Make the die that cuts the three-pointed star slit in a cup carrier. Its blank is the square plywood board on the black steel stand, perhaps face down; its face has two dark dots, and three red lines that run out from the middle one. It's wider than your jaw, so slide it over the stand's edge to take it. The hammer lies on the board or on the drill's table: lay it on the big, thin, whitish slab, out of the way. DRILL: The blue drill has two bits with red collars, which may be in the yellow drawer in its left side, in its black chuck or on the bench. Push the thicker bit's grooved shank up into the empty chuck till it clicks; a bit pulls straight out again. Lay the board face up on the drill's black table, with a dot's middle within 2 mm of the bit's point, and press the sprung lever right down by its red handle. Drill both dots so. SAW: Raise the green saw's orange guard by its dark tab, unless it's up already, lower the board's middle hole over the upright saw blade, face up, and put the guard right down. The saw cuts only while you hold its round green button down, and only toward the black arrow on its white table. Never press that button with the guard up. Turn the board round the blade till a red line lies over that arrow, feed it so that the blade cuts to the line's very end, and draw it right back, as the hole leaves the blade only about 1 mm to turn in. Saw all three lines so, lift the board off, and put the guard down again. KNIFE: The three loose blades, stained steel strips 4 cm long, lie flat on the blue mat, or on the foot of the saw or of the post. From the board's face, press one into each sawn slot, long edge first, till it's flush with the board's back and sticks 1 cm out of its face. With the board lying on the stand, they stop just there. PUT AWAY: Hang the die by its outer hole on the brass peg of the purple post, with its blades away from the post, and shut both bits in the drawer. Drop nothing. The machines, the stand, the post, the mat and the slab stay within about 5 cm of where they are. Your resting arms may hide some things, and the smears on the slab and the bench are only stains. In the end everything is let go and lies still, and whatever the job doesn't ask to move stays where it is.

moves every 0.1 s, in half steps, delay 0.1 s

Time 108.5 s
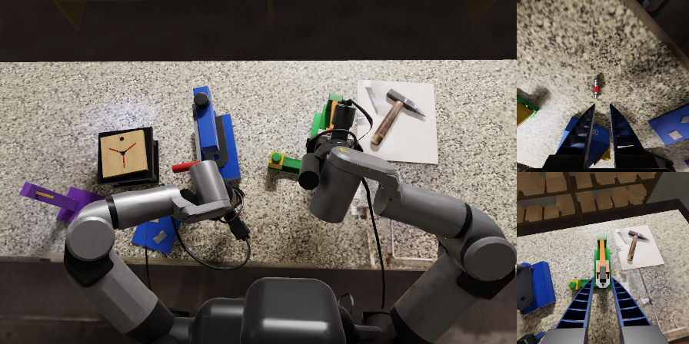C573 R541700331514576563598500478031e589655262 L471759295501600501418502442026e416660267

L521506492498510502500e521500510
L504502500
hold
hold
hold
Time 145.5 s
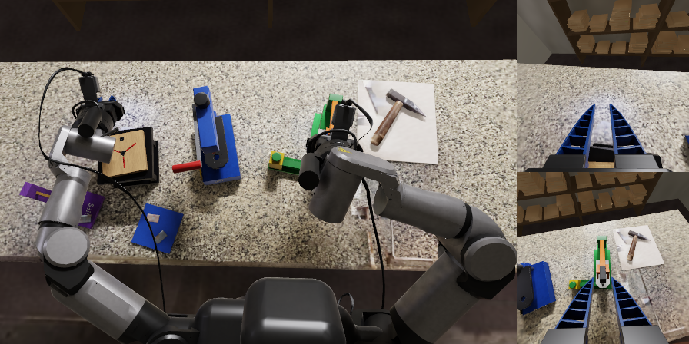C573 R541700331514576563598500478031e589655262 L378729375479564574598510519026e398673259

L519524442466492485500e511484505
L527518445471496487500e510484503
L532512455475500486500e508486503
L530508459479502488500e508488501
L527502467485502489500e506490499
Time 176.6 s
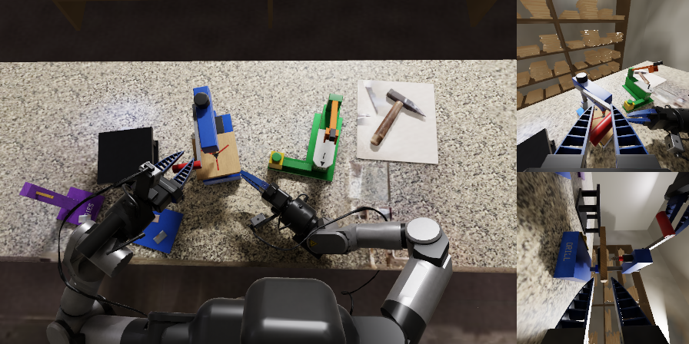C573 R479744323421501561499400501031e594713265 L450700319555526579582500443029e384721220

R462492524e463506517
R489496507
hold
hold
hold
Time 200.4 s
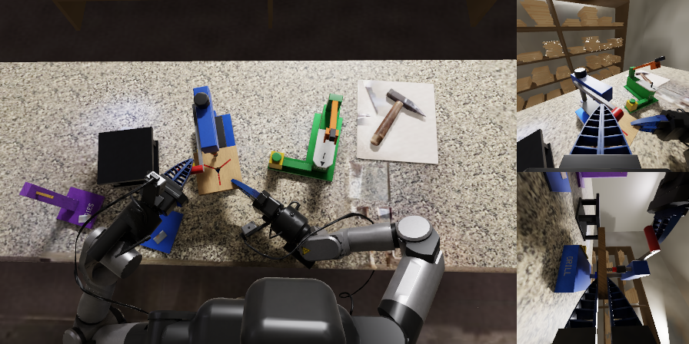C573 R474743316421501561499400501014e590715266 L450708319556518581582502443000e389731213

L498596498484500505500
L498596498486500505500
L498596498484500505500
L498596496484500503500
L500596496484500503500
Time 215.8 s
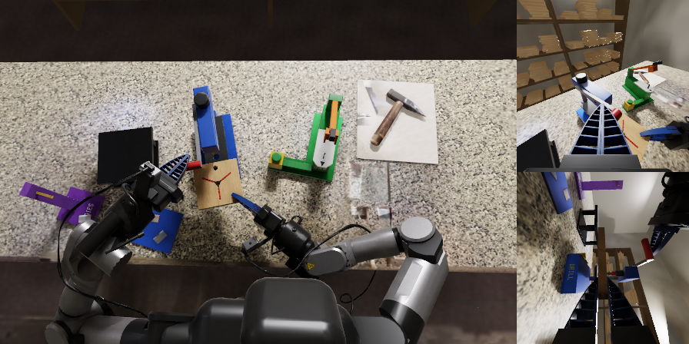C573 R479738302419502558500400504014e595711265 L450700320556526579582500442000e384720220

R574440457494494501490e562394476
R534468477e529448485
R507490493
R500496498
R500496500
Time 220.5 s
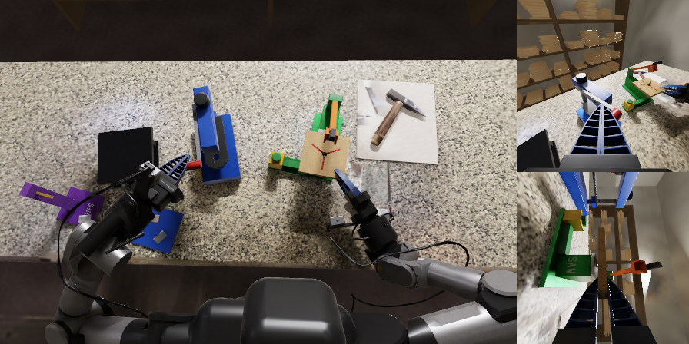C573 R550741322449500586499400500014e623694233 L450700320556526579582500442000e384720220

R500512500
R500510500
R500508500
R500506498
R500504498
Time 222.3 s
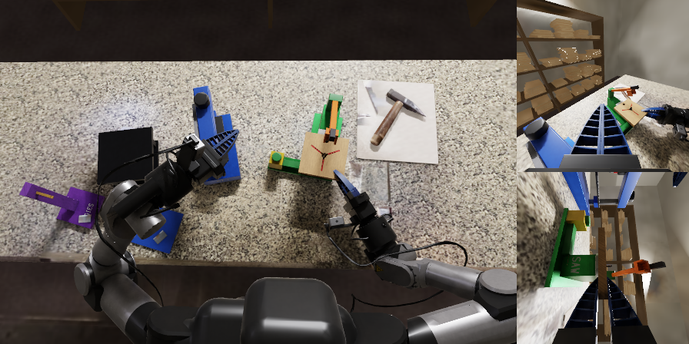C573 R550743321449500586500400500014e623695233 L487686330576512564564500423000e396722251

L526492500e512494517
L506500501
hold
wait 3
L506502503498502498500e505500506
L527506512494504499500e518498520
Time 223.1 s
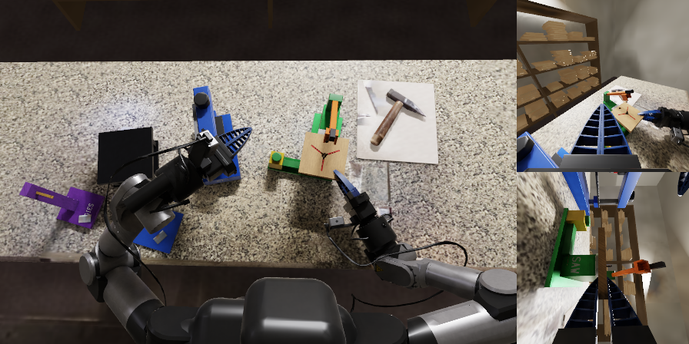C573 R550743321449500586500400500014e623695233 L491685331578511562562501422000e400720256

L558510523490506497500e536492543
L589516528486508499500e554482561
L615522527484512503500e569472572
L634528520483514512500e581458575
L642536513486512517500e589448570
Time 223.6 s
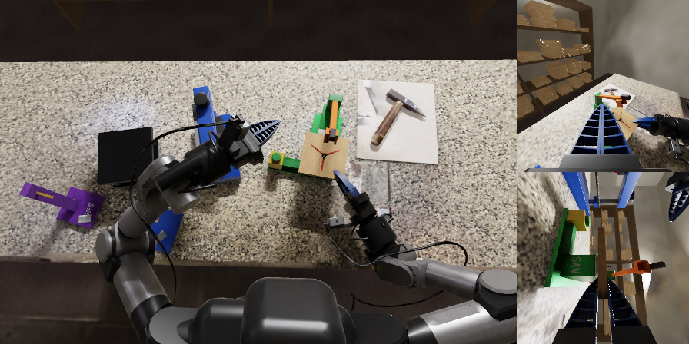C573 R550743321449500586500400500014e623695233 L514691338582521554556491418000e413715269

L639536505492510523500e590442560
L623540501496506524500e587440548
L600534499500504524500e575444533
L572526497502502520500e558454523
L542514498501500514500e535470513
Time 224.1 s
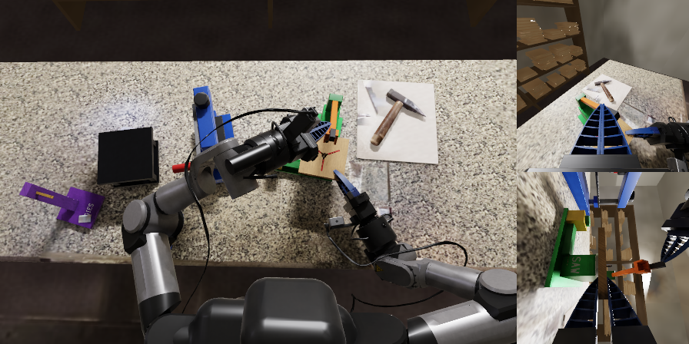C573 R550743321449500586500400500014e623695233 L540700339579538549554497416000e431703281

L516506501501500506500e514486505
hold
hold
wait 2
L495508492
L493518485
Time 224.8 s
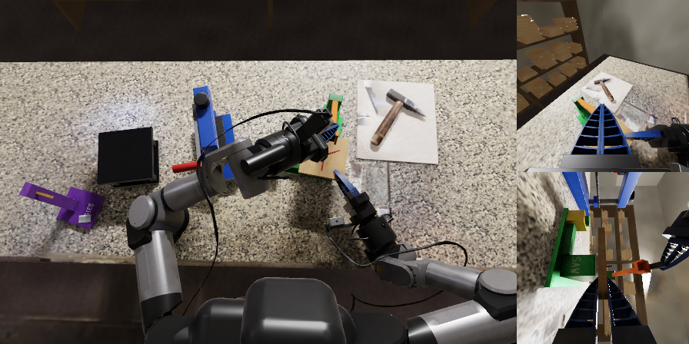C573 R550743321449500586500400500014e623695233 L544701338577541549554500416000e435700282

L492526483
L494528482
L494528482
L497526486
L497526488
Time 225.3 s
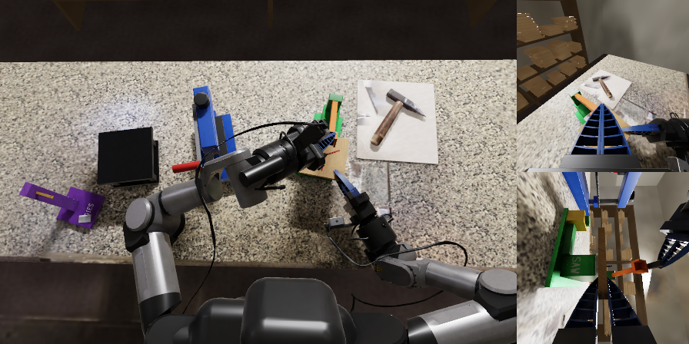C573 R550743321449500586500400500014e623695233 L542706335577540549554500416000e432704281

L497526486
L497526486
L497526488
L497530488
L497528488
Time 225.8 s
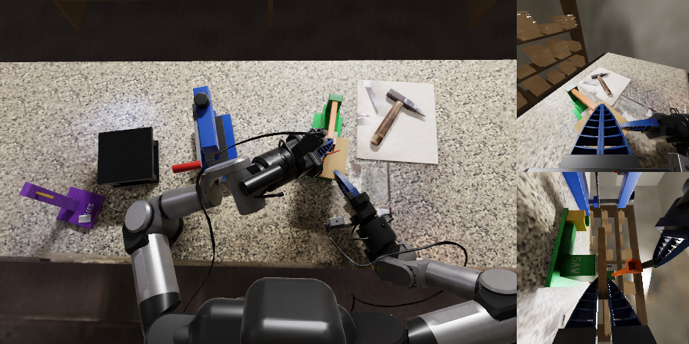C573 R550743321449500586500400500014e623695233 L542712332577540549554500416000e430707280

L497528488
L497528490
L497528490
L497526492
L499524492
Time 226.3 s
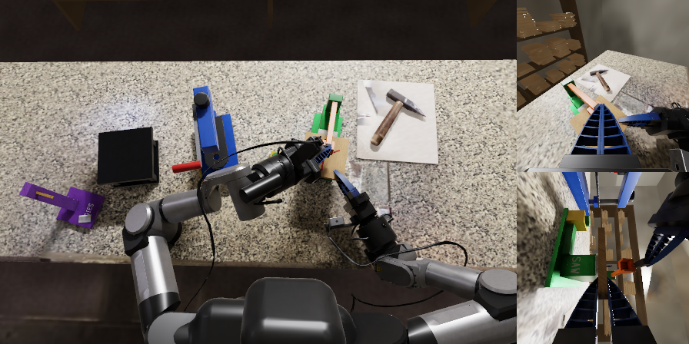C573 R550743321449500586500400500014e623695233 L541718330577540549554500416000e428712278

L499524492
L499520494
L499518494
L499518494
L499518494
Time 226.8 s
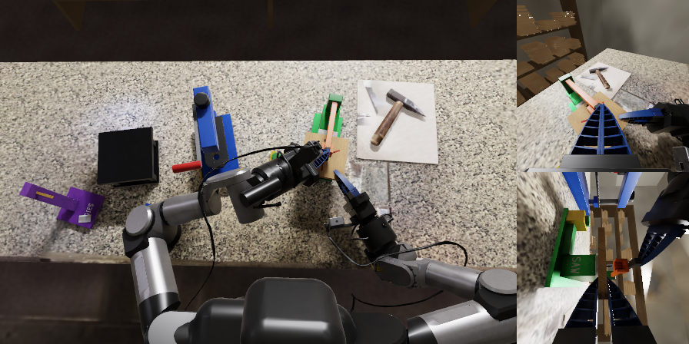C573 R550743321449500586500400500014e623695233 L541723329577541549554500416000e427714277

L502516496
L502514496
L502514496
L500510496
L500510496
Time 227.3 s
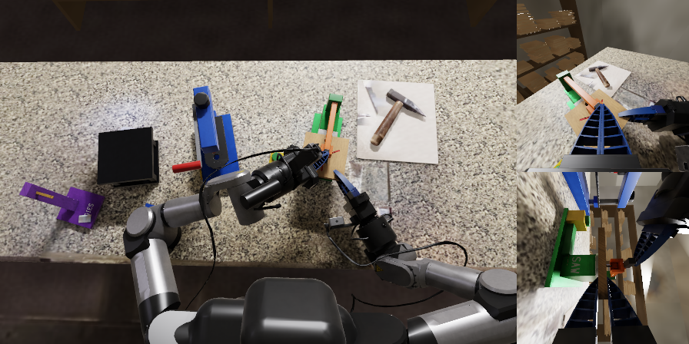C573 R550743321449500586500400500014e623695233 L541725328577541549554500416000e427716276

L500510496
L500514496
L500512496
L502512496
L502510496
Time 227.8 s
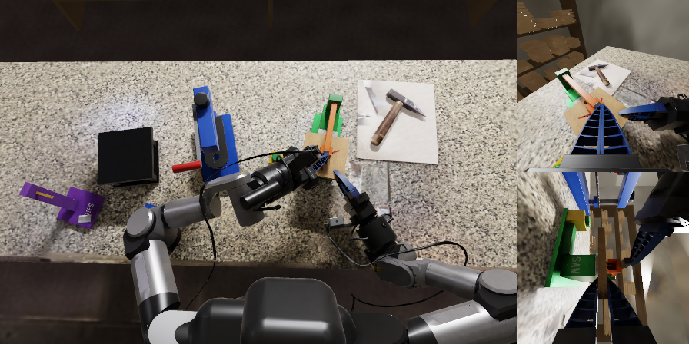C573 R550743321449500586500400500014e623695233 L540727328577541549554500416000e427717275

L502510496
L500512498
L500514496
L500516496
L500514496
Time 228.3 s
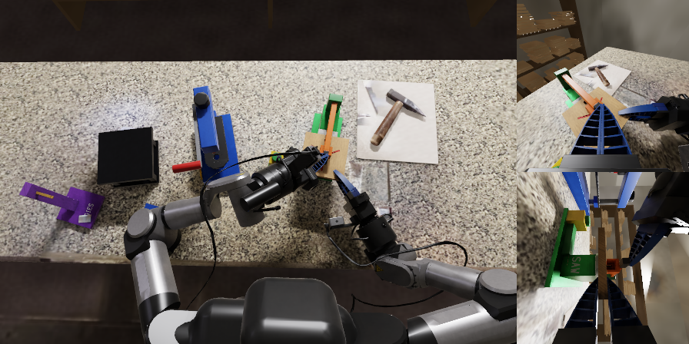C573 R550743321449500586500400500014e623695233 L541728328577539549554500416000e426718275

L500514496
L500514496
L500514496
L500514496
L500514496
L500514496
L498514496
L498514496
L498514496
L498514496
L498514496
L498514496
L494502499e494494501
L484480501e488480505
L480468504e486474505
L488470505e492484503
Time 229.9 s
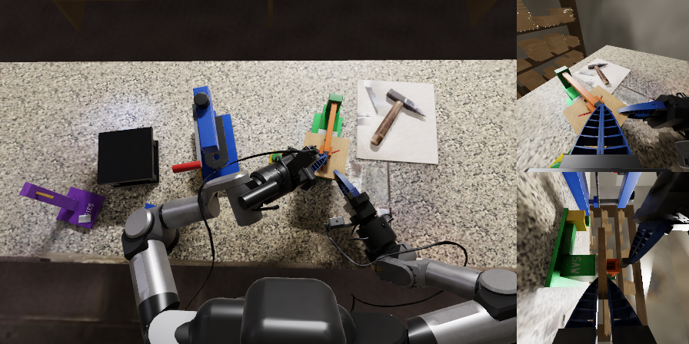C573 R550743321449500586500400500014e623695233 L539727328577541548554499416000e426717275

L498484502
L502494500
L502494500
L500494500
L500494500
L500494500
L500494500
L500494500
L500494500
L500496502
hold
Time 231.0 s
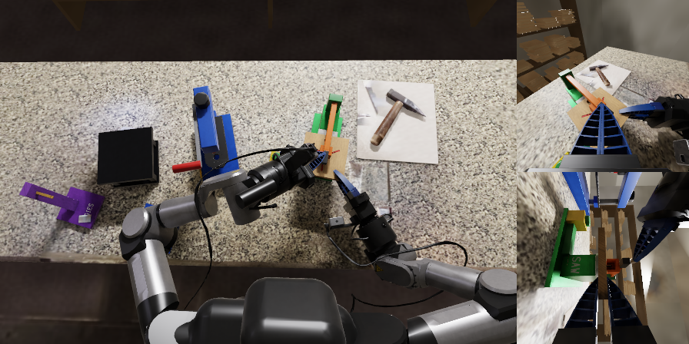C573 R550743321449500586500400500014e623695233 L538725328577541549554500416000e424715276

hold
L483510510494496505500e494492501
L434540526479486516500e478476500
L379566537463474530500e460458498
L348568532455466534500e453446494
L359546515460468528500e457448492
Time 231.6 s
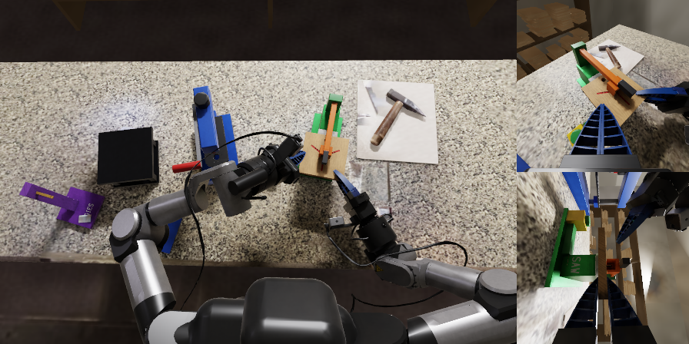C573 R550743321449500586500400500014e623695233 L521735332563561547564492424000e420710275

L402524505473480517500e469464493
L460508502489492507500e488486497
L492502501
hold
hold
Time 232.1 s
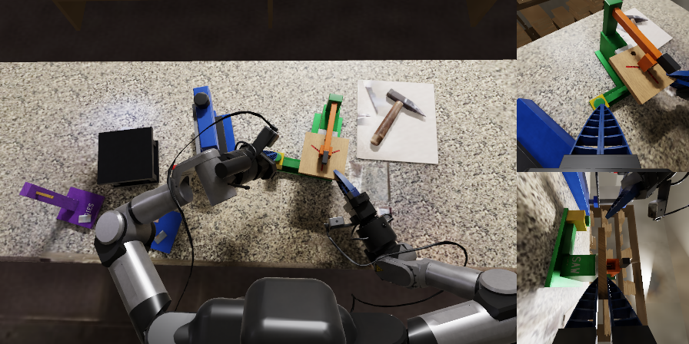C573 R550743321449500586500400500014e623695233 L505740334550575544574489434000e415704275

hold
L505522506499496508500e519500510
L512562517496490526500e559500527
L516570517497490532500e571498532
L513536507500496518500e540498516
L502506504
hold
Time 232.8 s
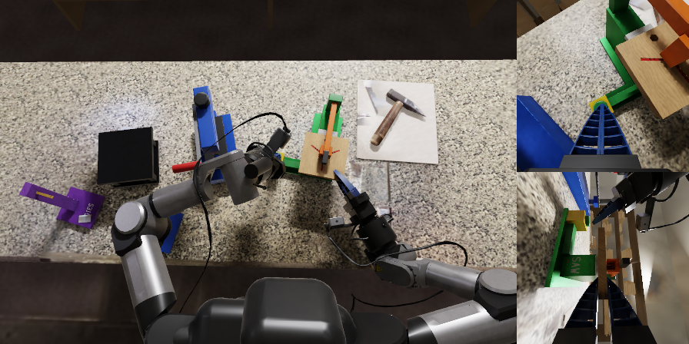C573 R550743321449500586500400500014e623695233 L507750336535582545579500438000e425704279

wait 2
L498506500
L498512500
L498516500
L498516500
L498514500
L498514500
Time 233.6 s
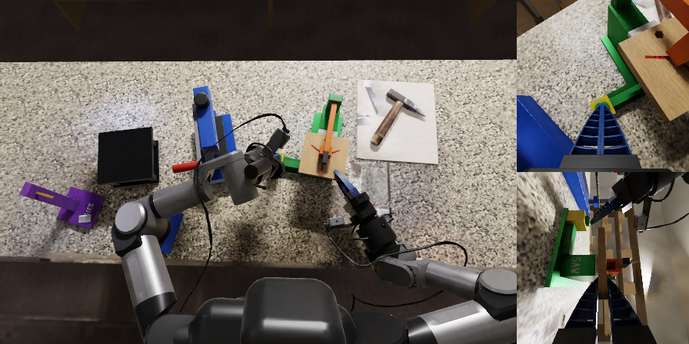C573 R550743321449500586500400500014e623695233 L507752337535582546579500439000e424705278

L498516498
L498516498
L498516496
L498514496
L500514496
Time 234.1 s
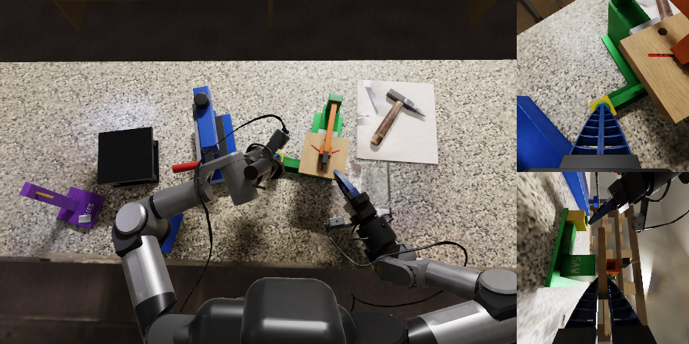C573 R550743321449500586500400500014e622695233 L507753337535582546579500439000e424706278

L500514496
L500512496
R500500502500502502490 L498512496
R502500504 L498512496
R503500506 L498512496
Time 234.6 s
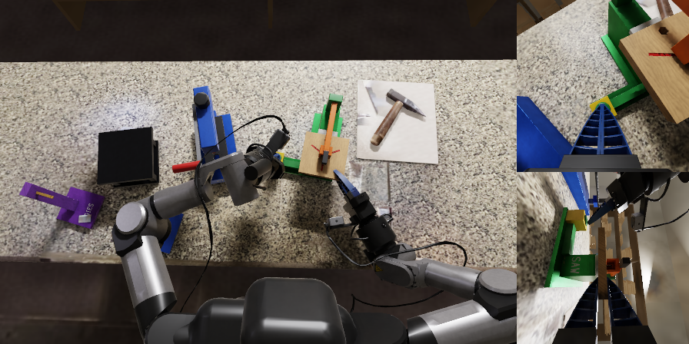C573 R550743322450500587500400500014e622696233 L507753337535581546579501439000e424706278

R503500508 L497512494
R501498508 L497512494
R501498506 L497510494
R503498506500502500490 L497510494
R503498508 L497510494
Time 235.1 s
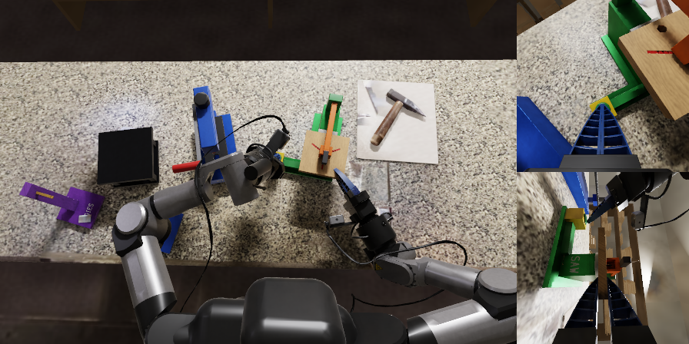C573 R550743323450500587500400500014e622696234 L507753337535581546579501439000e424706278

R503498506 L497510494
R502498504 L497510494
R502498504 L497510494
R502498504 L497510494
L497510494
L497510494
L497510494
L497510494
L497510494
L497510494
L497510494
L497510494
L497510494
R500500504500506500490 L497510494
R501500506500510500490 L497510494
R501500506500510500490 L497510494
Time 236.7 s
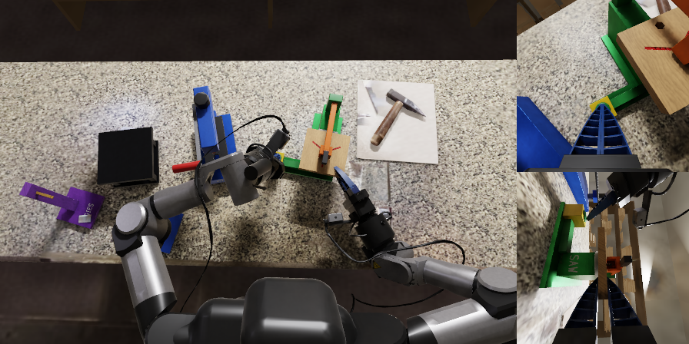C573 R550743324453500588500400500014e622697234 L507753337535581546579501439000e424706278

R500500504500510500490 L497510494
R500502504500506500490 L497510494
R502502504 L497510494
R503502506 L497510494
R503502506 L497510494
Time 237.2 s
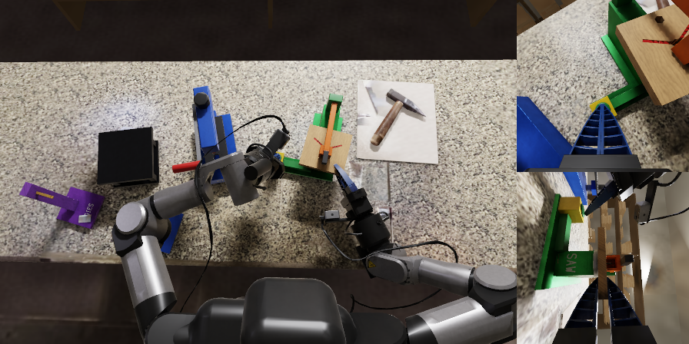C573 R550743326458500591500400500014e621699235 L507753337535581546579501439000e424706278

R505502508 L497510494
R505502508 L497510494
R503502508 L497510494
R503500508 L497510494
R505500508 L497510494
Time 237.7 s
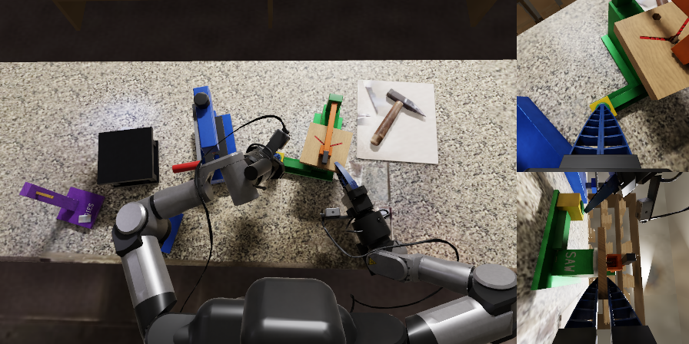C573 R551743328458500591500400500014e621699236 L507753337535581546579501439000e424706278

R505500508 L497510494
R502500504 L497510494
R502500504 L497510494
R503502506 L498510496
R503502506 L497510494
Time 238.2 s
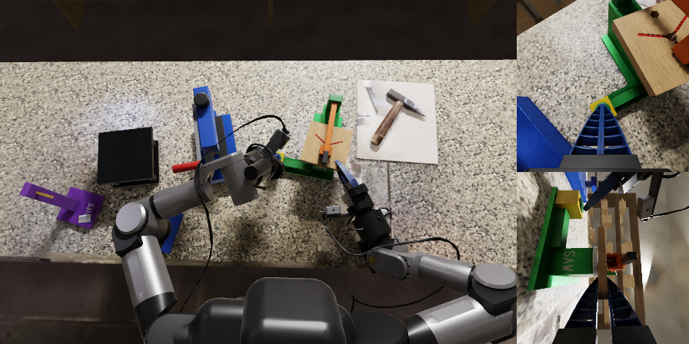C573 R551743329458500591500400500014e621699236 L507753337535581546579501439000e424706278

R503500506 L497510494
R503500506 L497510494
R502500504 L497510494
R502502504 L497510494
R503502506 L497510494
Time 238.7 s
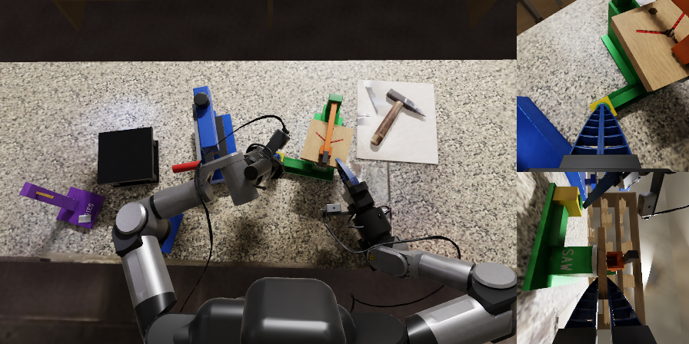C573 R552743330458500591500400500014e621699237 L507753337535581546579501439000e424706278

R502502504 L497510494
R502502504 L497510494
R502502504 L497510494
R502502504 L497510494
R502502504 L497510494
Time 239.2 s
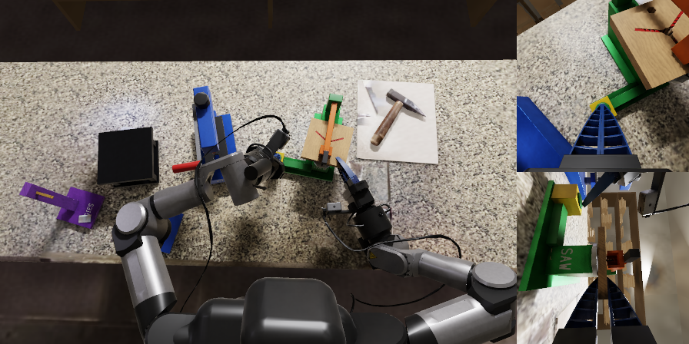C573 R552743331458500591500400500014e621698237 L507753337535581546579501439000e424706278

L497510494
L497510494
L497510494
L497510494
L497510494
L497510494
L497510494
L497510494
L497510494
L497510494
L497510494
L497510494
R502502502498496500490 L497510494
R502502504498490500490 L497510494
R504500504500488498490 L497510494
R504502504502488498490 L497510494
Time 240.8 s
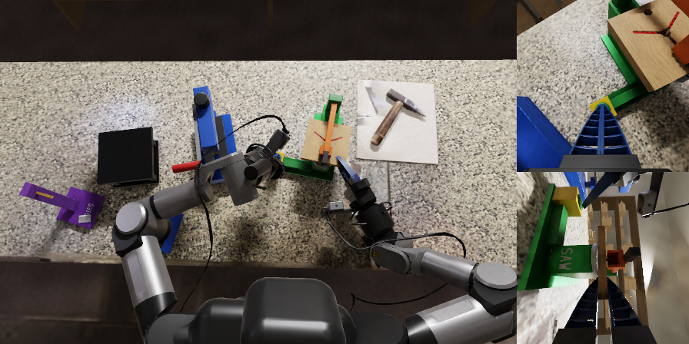C573 R552743332454500589501400501014e621698237 L507753337535581546579501439000e424706278

R504502500502494498490 L497510494
R503504494 L497510494
R501504490 L497510494
R501504490 L497510494
R501506490 L497510494
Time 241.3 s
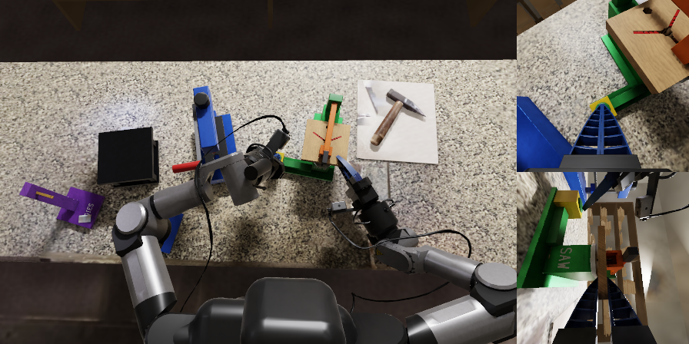C573 R552742332450499587500400499014e621697237 L507753337535581546579501439000e424706278

R501506488 L497510494
R501506486 L497510494
R501508488 L497510494
R501508490 L497510494
R501508492 L497510494
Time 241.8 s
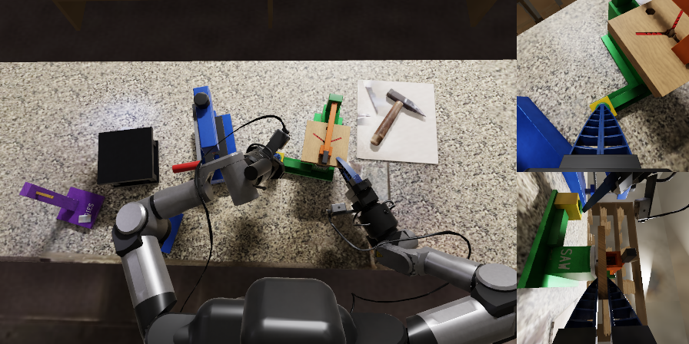C573 R552742331450499587500400499014e621696236 L507753337535581546579501439000e424706278

R501508492 L497510494
R501508492 L498510496
R501508492 L497510494
R501508494 L497510494
R501508494 L497510494
R501508494 L497510494
R501508494 L497510494
R501508494 L497510494
R501508494 L497510494
R501508494 L497510494
R501508494 L497510494
R501510494 L497510494
R501510494498502500490 L497510494
R501510486 L497510494
R498510480 L497510494
R498510476 L498510496
R498510476 L498510496
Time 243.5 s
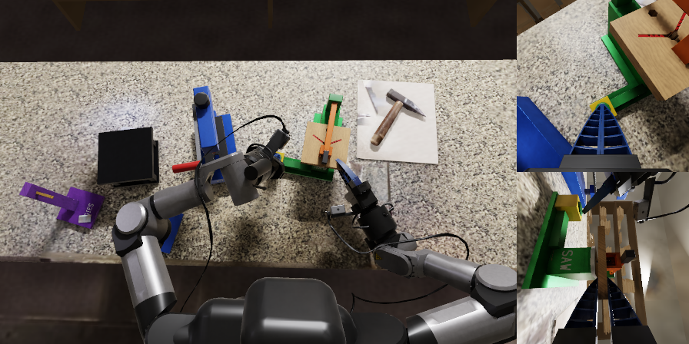C573 R552742329451499587501400499014e621697236 L507753337535581546579501439000e424706278

R498510476 L497510494
R498510476 L497510494
R498510482 L498510496
R499508484 L498510496
R498508482 L498510496
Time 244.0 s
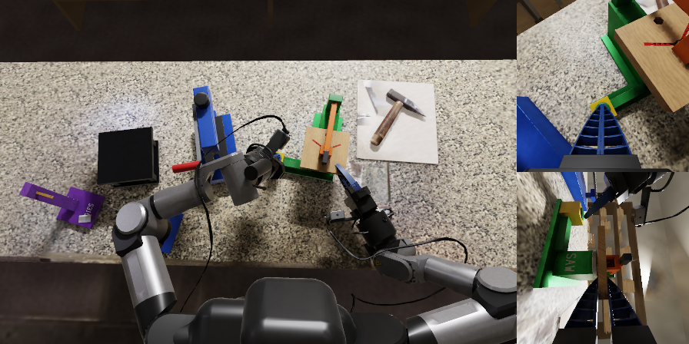C573 R551742326451499587501400499014e622696234 L507753337535581546579501439000e424706278

R498508482 L498510496
R499508486 L497506494
R501508490 L497502494
R501508492 L497500494
R499508492 L498498496
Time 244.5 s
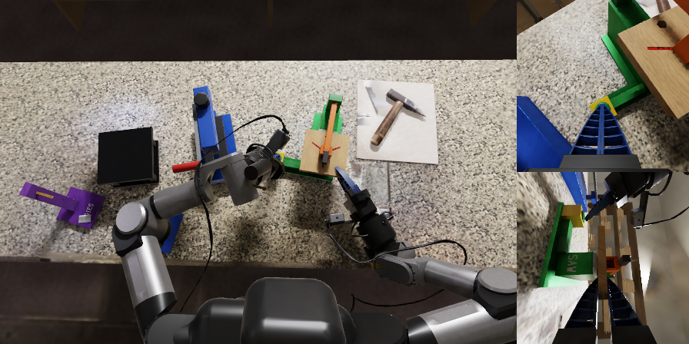C573 R551742324451499587501400499014e622696234 L507753337535582546579500439000e424706278

R499506492 L500494496
R499506492 L500492498
R499508492 L500492498
R499508492 L500494498
R499508490 L500492498
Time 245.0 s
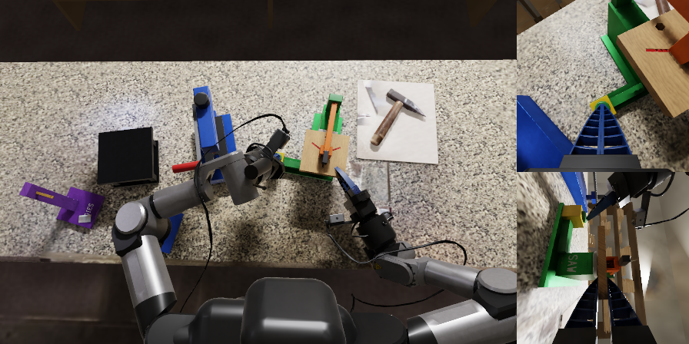C573 R551742323451499587501400499014e622696234 L507752337535582545579500439000e424705278

R499508490 L500492498
R499508492 L500490498
R499506492 L500490498
R499506492 L502490500
R499504494 L502488500
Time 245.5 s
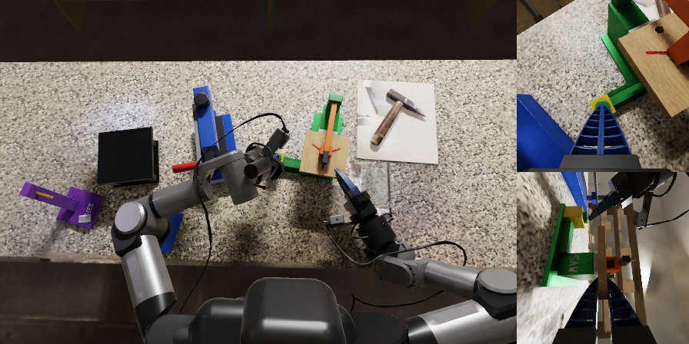C573 R551743323451499587501400499014e622696233 L506751336535582545579500439000e424704278

R499504494 L502490500
R499504494 L502492500
R500504496 L502494500
R498504496 L502494500
R498504496 L502494502
R498504496 L502494502
R498504496 L502496500
R498504496
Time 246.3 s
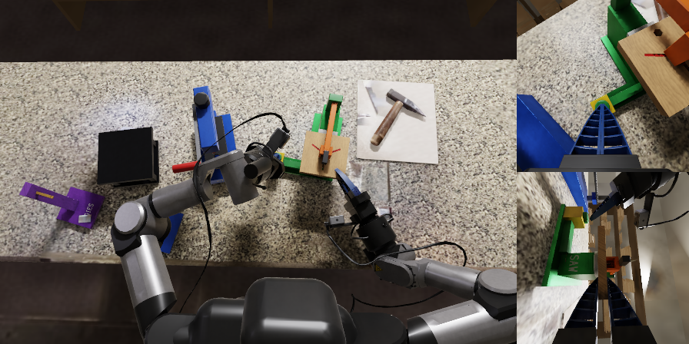C573 R551743322451499587500400499014e622696233 L506750336535582545579500439000e424704279

R500504496
R500504498
hold
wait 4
R496500496500508500490
R491500495500516500490
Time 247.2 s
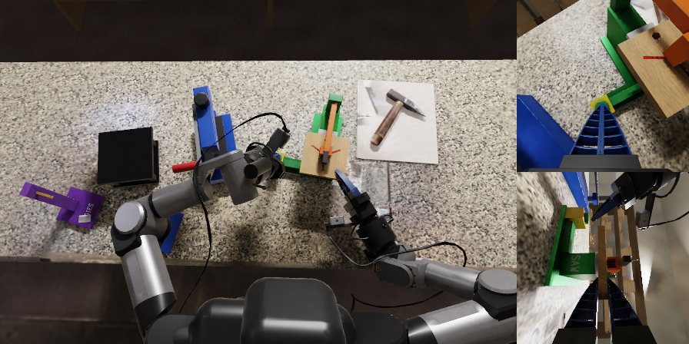C573 R551743322452500588500400500014e622697233 L507750336535582545579500439000e424704279

R489500495498516502490
R489500495498514502490
R491500495500510502490
R491500495500510502490
R491500495498510500490
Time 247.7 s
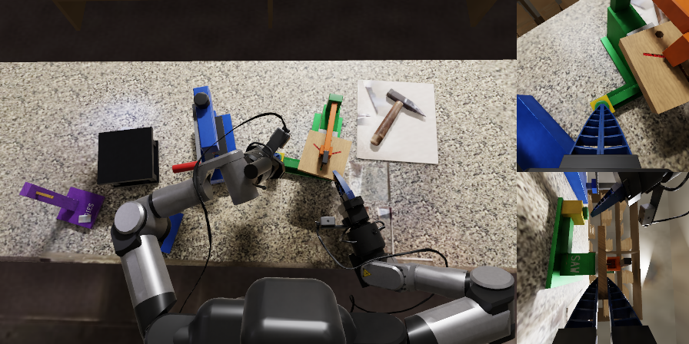C573 R549743321465500594499400499014e621703235 L507750336535582545579500439000e424704279

R489500495498512502490
R489500495500512502490
R489500495500510502490
R492500497498508502490
R490500497498508502490
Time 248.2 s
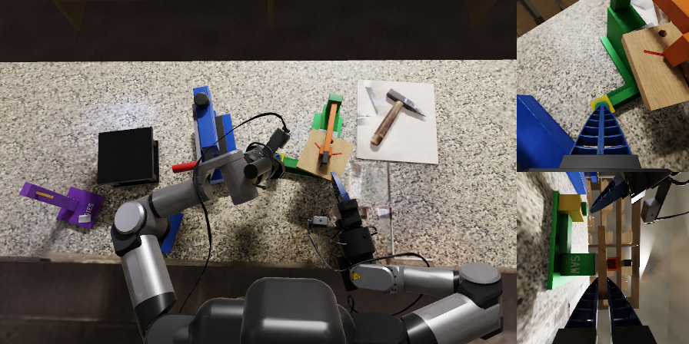C573 R548743320474500596499400500014e618708237 L507750336535582545579500439000e424704279

R490500497500510502490
R489500495500512502490
R487500495500510502490
R487500495500510502490
R488500497498510502490
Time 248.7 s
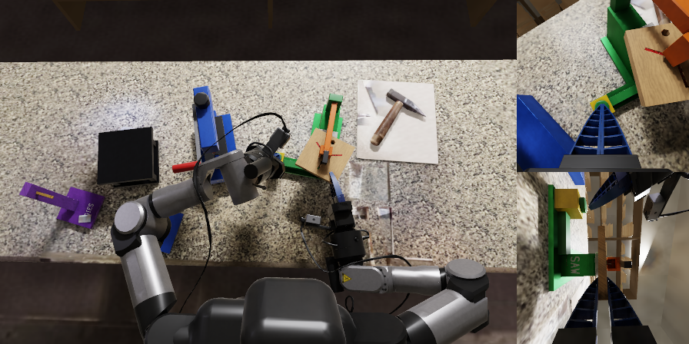C573 R547743320485500599499400499014e615716239 L507750336535582545579500439000e424704279

R490500497498506502490
R494500497
R496500498
R496500498
R496500498
R496500498
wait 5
R500500500500500500514
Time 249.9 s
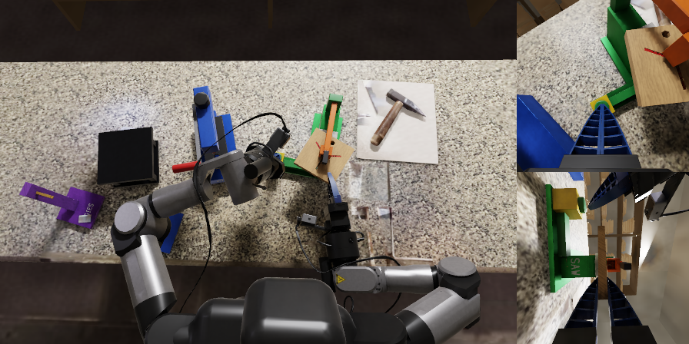C573 R546743319487500599500400500014e612719240 L507750336535582545579500439000e424704279

R500500500500500500514
R500500500500500500511
hold
R506500503500484500500
R511500505500466500500
